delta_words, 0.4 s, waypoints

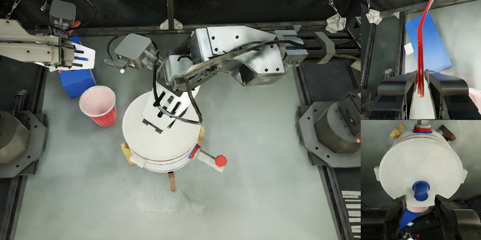R -33 491 266, -30 94 16, -49 -1 -87, 42. L -305 584 455, -31 79 53, 94 32 7, 8. Camera 778, 0 90 44, 100 0 0

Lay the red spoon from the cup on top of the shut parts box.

R open 1 L right 1 down 49 away 15 tipaway 9 ccw 18 tipright 11 close 8
